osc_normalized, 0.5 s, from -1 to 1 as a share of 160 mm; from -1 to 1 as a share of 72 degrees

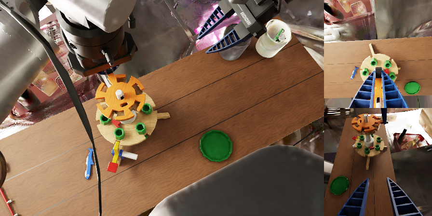R 404 -232 359, 4 76 -64, 100 -4 1, 36. L 439 -10 356, 14 -1 -99, -2 -100 0, 12. Camera 131 19 878, 32 -16 -93, -45 -89 0

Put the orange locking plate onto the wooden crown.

[0.000, 0.000, 0.000, 0.000, 0.000, 0.000, 0.29, 0.003, 0.004, -0.032, 0.000, 0.000, 0.000, 1.00]
